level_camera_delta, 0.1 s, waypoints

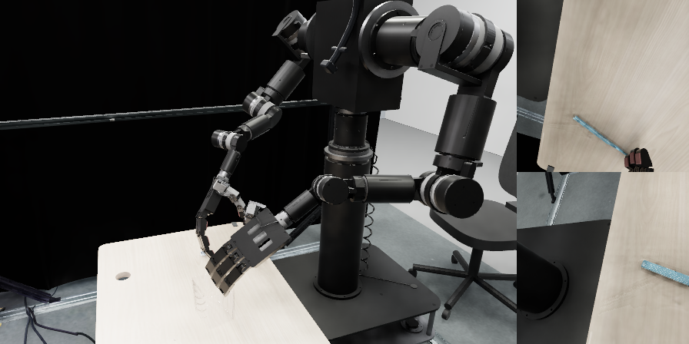R -77 660 1272, 30 27 -91, -20 96 22, 117, tips -38 84 167, 68 210 227, 64 238 202, 64 257 170. L -41 616 1057, -78 7 62, 14 -95 28, 117, tips -34 -91 165, 53 -218 212, 49 -244 186, 48 -262 154. Camera 804, 0 34 94, 100 0 0

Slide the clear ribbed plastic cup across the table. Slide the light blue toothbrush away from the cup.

R497501525500502500500t501500500i500500500m501500500r499500500 L509499511500488500500t499500499i500500500m500500500r500500500
